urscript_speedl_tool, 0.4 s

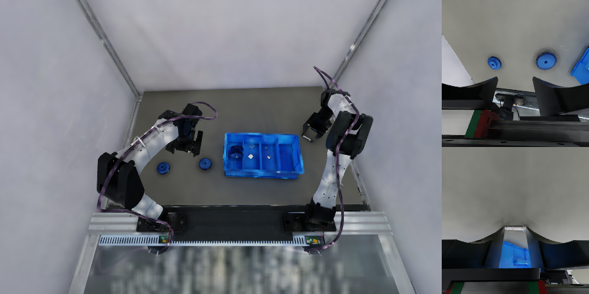R 419 838 516, -1 100 -3, 72 -1 -69, 50. L -193 723 381, -18 95 25, 97 21 -9, 83. Camera 855, -4 87 48, 100 4 0

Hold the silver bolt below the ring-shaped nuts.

speedl(in_tool([-0.001, 0.001, 0.000, 0.00, 0.00, 0.00]), a=5) # right
rq_move(211) # right
speedl(in_tool([-0.038, -0.106, 0.058, -0.16, -0.20, -0.01]), a=5) # left
rq_move(1) # left
